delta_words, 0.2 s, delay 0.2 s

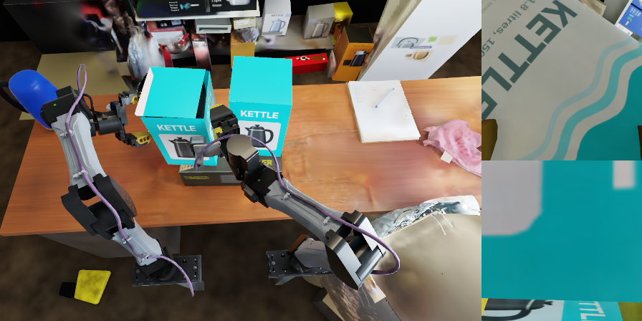R -76 659 462, -44 8 90, -1 -100 8, 89. L -267 653 472, 80 39 46, 1 -77 64, 88. Camera 966, -1 89 46, 100 1 0

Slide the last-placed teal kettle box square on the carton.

R right 7 near 35 close 1 L down 43 away 2 tipaway 0 open 1
